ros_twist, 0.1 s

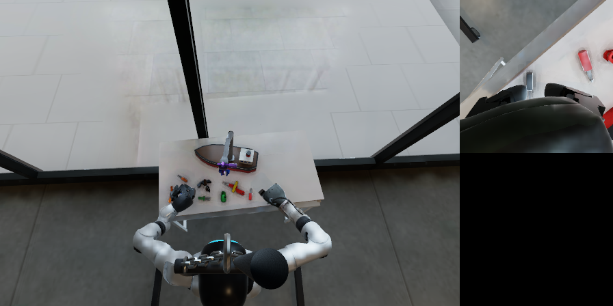R 277 -206 55, 6 5 -100, 57 82 7, 22, tips -29 71 131, -24 94 129, -57 44 58. L 334 194 82, 87 26 -41, 23 -97 -13, 27, tips 23 60 122, 23 90 125, 50 34 46. Camera 26 -8 1100, 42 -2 -91, -2 -100 1

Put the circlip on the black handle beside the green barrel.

right_twist: {linear: {x: -0.005, y: -0.012, z: -0.027}, angular: {x: 0.03, y: 0.02, z: -0.05}}
right_gripper: {position: 0.028}
right_thumb: {thumb_x: 0.000, thumb_y: 0.000, thumb_z: 0.000}
right_index: {index_x: 0.000, index_y: 0.000, index_z: 0.000}
right_middle: {middle_x: 0.000, middle_y: 0.000, middle_z: 0.000}
left_twist: {linear: {x: 0.000, y: 0.000, z: 0.000}, angular: {x: 0.00, y: 0.00, z: 0.00}}
left_gripper: {position: 0.033}
left_thumb: {thumb_x: 0.000, thumb_y: 0.000, thumb_z: 0.000}
left_index: {index_x: 0.000, index_y: 0.000, index_z: 0.000}
left_middle: {middle_x: 0.000, middle_y: 0.000, middle_z: 0.000}
